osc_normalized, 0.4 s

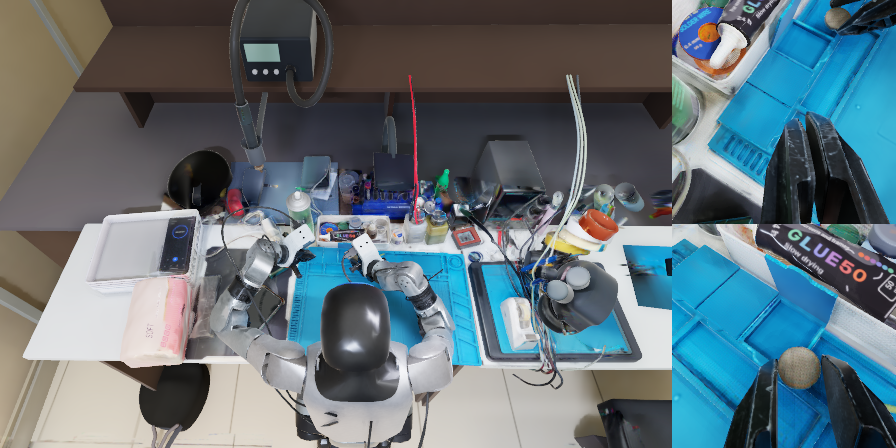R 345 -3 36, 64 47 -61, 59 -81 0, 22. L 326 116 78, 37 -61 -70, -86 -52 0, 0. Camera -198 23 982, 57 3 -82, 2 -100 -2

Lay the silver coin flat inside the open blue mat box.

[0.001, -0.002, 0.002, 0.000, 0.000, 0.000, 0.72, 0.000, 0.000, 0.000, 0.000, 0.000, 0.000, 1.00]
